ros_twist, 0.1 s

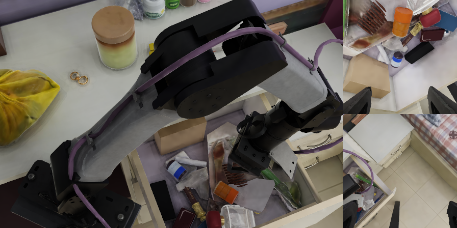R 283 -275 316, 48 0 -88, -1 -100 -1, 90. L 219 -3 -31, -15 30 -94, -99 2 17, 57. Camera -116 5 716, 44 18 -88, 40 -92 1

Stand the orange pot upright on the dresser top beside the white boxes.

right_twist: {linear: {x: 0.000, y: 0.000, z: 0.000}, angular: {x: 0.00, y: 0.00, z: 0.00}}
right_gripper: {position: 0.090}
left_twist: {linear: {x: -0.025, y: -0.017, z: -0.134}, angular: {x: 0.03, y: 0.04, z: -0.26}}
left_gripper: {position: 0.058}
